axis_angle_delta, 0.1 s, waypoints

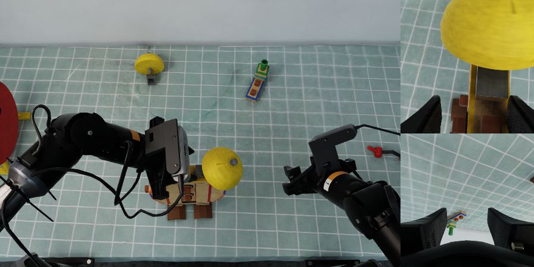R 225 -212 152, 54 20 -82, -35 94 0, 54. L 199 23 236, 4 -67 -74, -99 -10 3, 45. Camera -7 -3 852, 40 0 -92, 1 -100 0

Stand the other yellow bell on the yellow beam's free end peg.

right position: 0.1 0.0 0.0; rotation: 0.70 0.72 -0.05 0.6; gripper: 5.6
left position: 4.3 0.1 2.6; rotation: -0.45 -0.06 0.89 11.0; gripper: 4.6
